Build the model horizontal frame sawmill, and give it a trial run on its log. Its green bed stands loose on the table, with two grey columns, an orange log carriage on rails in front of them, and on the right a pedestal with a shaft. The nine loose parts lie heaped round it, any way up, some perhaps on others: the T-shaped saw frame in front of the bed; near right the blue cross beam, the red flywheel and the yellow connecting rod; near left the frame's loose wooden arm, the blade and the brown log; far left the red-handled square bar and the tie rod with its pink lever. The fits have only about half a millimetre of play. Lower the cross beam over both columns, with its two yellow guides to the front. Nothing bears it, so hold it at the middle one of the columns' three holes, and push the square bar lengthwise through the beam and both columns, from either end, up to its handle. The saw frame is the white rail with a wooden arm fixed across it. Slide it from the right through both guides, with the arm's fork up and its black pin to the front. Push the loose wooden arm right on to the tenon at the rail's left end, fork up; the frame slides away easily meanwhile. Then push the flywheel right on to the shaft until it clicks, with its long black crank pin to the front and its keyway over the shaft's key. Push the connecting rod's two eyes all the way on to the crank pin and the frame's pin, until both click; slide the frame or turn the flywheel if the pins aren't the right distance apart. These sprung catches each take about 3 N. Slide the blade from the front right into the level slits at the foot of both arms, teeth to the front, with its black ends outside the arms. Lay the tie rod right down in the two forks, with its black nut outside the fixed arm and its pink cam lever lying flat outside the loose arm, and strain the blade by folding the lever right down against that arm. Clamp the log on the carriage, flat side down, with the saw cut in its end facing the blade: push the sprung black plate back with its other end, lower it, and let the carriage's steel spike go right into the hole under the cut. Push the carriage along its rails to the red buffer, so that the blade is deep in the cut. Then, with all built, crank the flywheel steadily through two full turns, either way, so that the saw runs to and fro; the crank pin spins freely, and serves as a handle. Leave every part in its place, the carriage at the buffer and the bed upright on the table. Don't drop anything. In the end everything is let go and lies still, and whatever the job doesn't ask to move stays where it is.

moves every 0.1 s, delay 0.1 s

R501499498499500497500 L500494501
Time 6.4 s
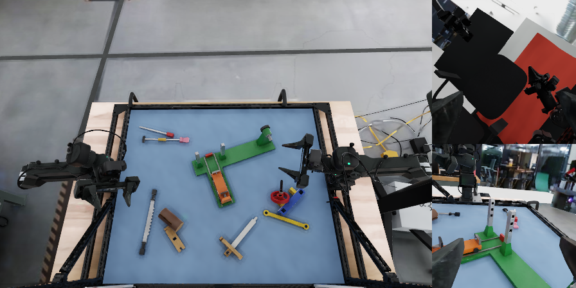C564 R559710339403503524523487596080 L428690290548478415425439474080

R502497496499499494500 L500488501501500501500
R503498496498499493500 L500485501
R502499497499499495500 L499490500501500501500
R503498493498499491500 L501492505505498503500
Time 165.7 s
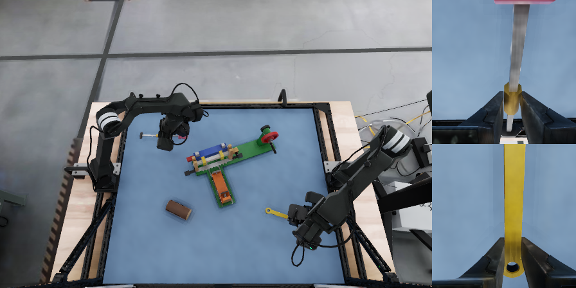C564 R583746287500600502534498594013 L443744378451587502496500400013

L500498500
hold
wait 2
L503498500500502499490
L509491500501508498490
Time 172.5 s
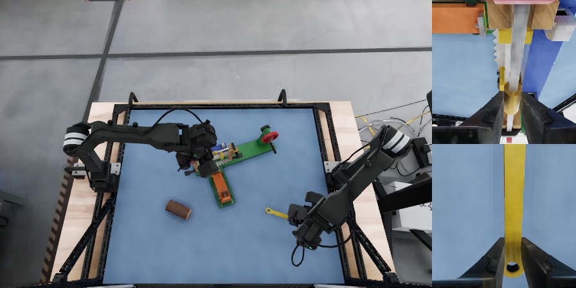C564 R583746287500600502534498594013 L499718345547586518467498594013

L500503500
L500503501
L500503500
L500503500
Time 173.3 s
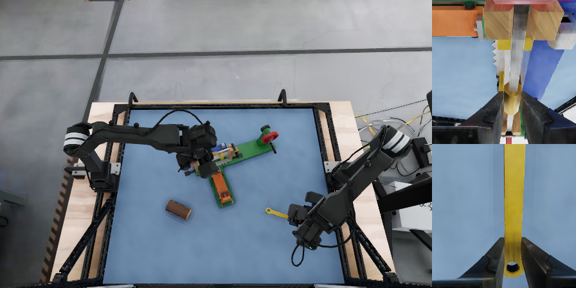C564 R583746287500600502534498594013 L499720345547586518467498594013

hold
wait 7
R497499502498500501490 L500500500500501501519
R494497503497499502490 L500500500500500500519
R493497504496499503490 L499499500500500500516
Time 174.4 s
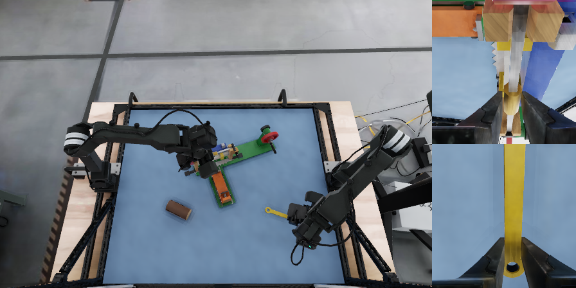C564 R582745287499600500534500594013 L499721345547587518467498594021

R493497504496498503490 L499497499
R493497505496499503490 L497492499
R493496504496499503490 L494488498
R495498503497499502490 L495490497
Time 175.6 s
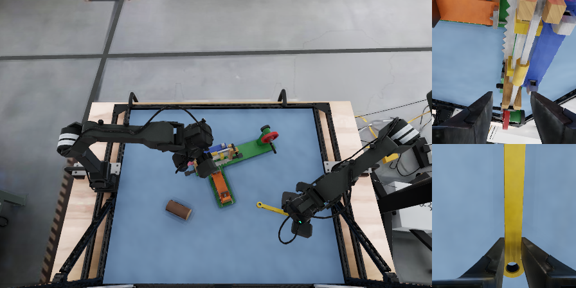C564 R574742292487598483528520594013 L498710341550585517457507590030

R495498503497499502490 L508490491493491495500
R495498503497499502490 L509491490493491495500
R496498502 L506494493495493497500
R496498502498500502490 L507496493495493497500
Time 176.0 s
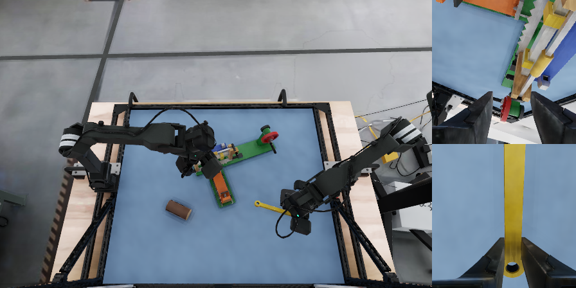C564 R572741293484597479526524593013 L501706337553584516447518583030

R495497503497500502490 L509496492493491496500
R495497503497499502490 L509496491492490495500
R494497504496498503490 L509497490492490495500
R492496505495498504490 L510498490492489494500
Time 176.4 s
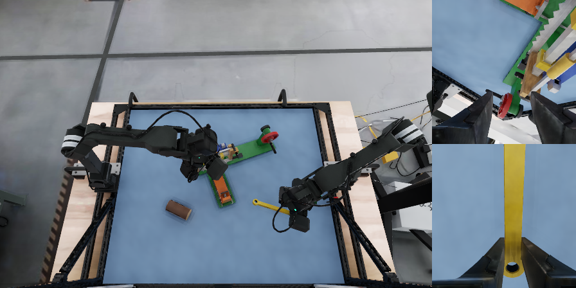C564 R570740294482595475525529592013 L505705334555582515438528573030

R493497504496499503490 L509499492494491495500
R493497503496499503490 L509499492493491495500
R493496504496499504490 L509499491492490495500
R493496505496499504490 L509498491493490495500
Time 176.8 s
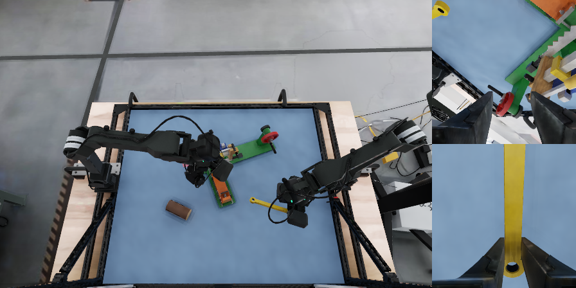C564 R567738296477592469522536590013 L508706331559579515431540561030

R494497504496499503490 L509499490493490496500
R494497504496499503490 L510499490492490495500
R495498503497499502490 L508499492493491496500
R495497503497499502490 L509499492493491496500
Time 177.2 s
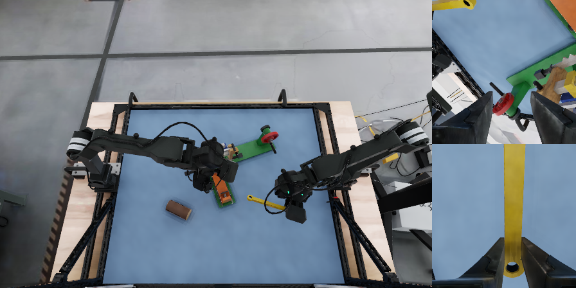C564 R565737297474590464520541589013 L512705327561577516427548548030

R494497503497499502490 L510499491492490495500
R494498503497499503490 L509499491492490495500
R494497503497499503490 L509498490493490495500
R494497504497499503490 L510499489492490495500
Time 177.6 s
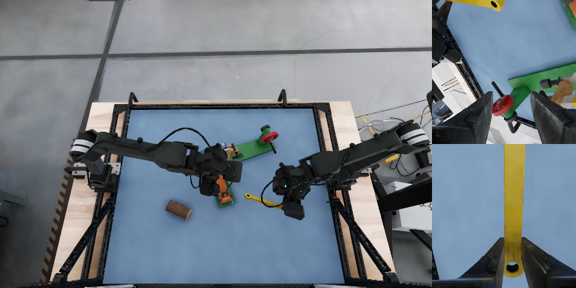C564 R563736298472587460518545587013 L515705324564575518424557533030

R495497503497499502490 L509499492493491495500
R495498503497499502490 L508499492493491495500
R495498503497499502490 L509498491493490495500
R495498503497499503490 L509498491493490495500
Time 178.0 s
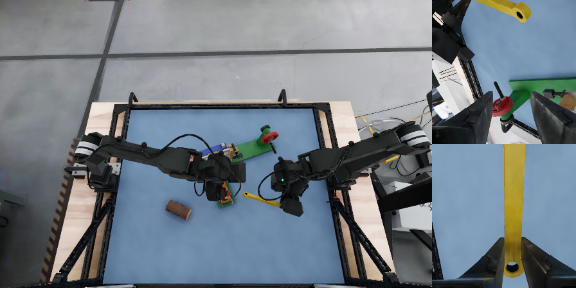C564 R560735300470585456515550585013 L519705321566572520425564517030

R495498503497499503490 L510499491492490495500
R495498503497499502490 L510499490492489495500
R495497503497499502490 L509500491493490495500
R494496503497499503490 L509499491492490495500
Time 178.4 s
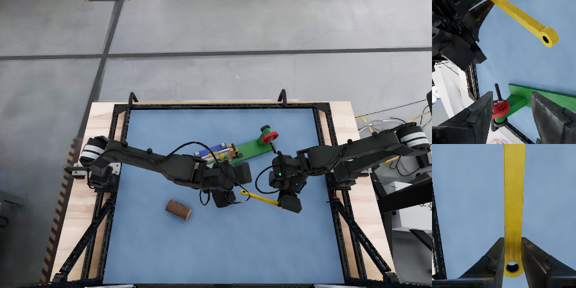C564 R558734301467582452513554583013 L523705317568570523429570499030

R493496504496499503490 L510499491492490495500
R494497503497499502490 L508498492493491496500
R493497504496499503490 L508500491493491496500
R491495505495498505490 L509502491493490495500
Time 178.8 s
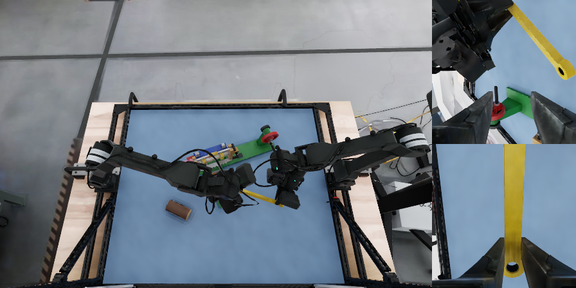C564 R556733302465578448510558581013 L527705313569567525435574483030

R491495506495498505490 L509503492493490495500
R495497503497499502490 L508506491494492496500
R498499501 L507509493494493496500
L506511493494494496500
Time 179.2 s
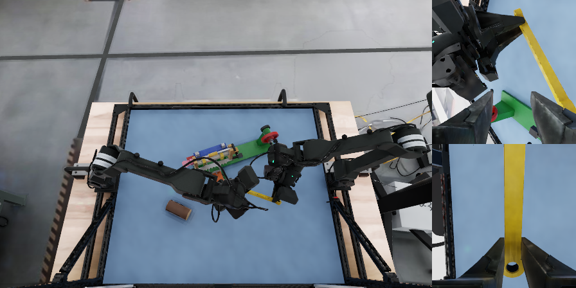C564 R553732304463573443506563578013 L530708310570565529443576467030

L506511494495493497500
L504508496497496499500
L503507497498497499500
L504507496497496498500
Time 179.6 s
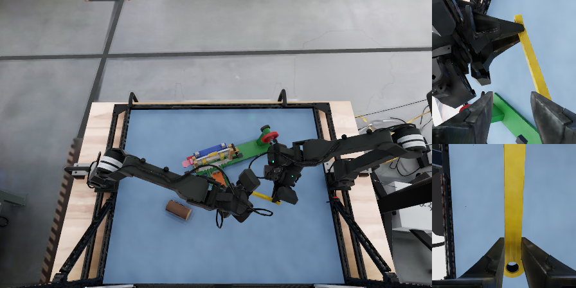C564 R553732304463573443506563577013 L532711308570565530448575460030

L504509496497496498500
L503507496497497498500
L503507497498497498500
L503507497498497498500
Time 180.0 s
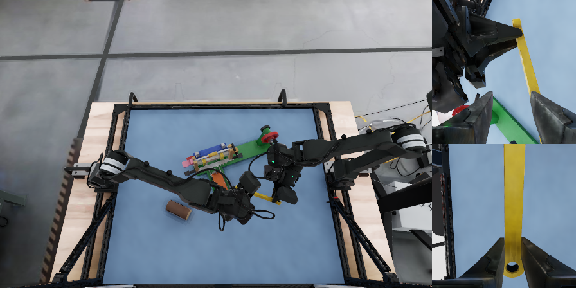C564 R553732304463573443506563577013 L534715307570564532452575455030

L502507497498497499500
L502506497498498499500
L502505497498498499500
L502504498
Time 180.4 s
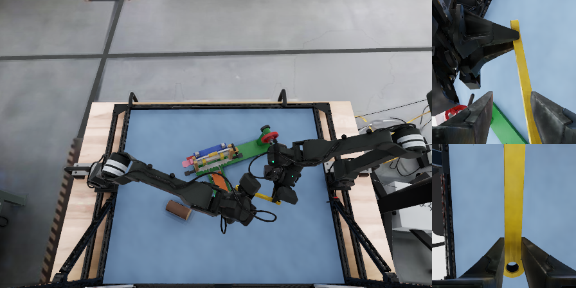C564 R553732304463573443506563577013 L534717306570563533456575451030

L502504499499498499500
L502504498499498499500
L501503498499498499500
L501503498498499499500
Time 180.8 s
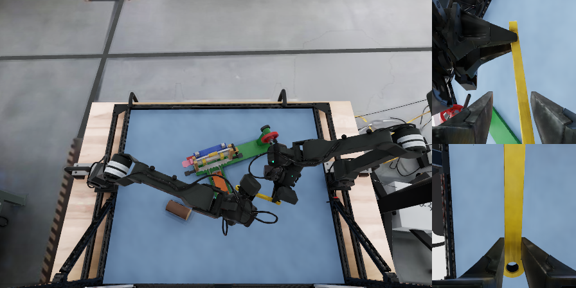C564 R553732304463573443506563577013 L535719305570563534458575449030

L502502499
L501503499499499500500
L501502500
L501501499499499500500
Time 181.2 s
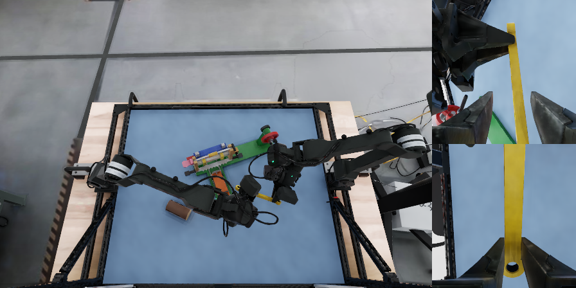C564 R553732304463573443506563577013 L535720305570563534459574447030

L501502499
L501501498499499499500
L501502498
L501503498500499500500
